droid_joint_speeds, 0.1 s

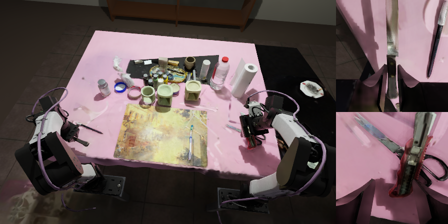R joints -12 90 55 -37 -11 -28, 297 -354 63, 33 13 -93, 31 -95 -2, 61. L joints 39 77 46 -42 -11 -30, 179 474 69, 10 32 -94, 94 -33 -1, 17. Camera -101 20 845, 52 3 -85, 10 -99 2

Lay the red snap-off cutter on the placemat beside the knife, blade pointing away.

[-0.08, 0.03, -0.02, 0.11, 0.08, 0.25, 0.30, 0.00, 0.00, 0.00, 0.00, 0.00, 0.00, 1.00]
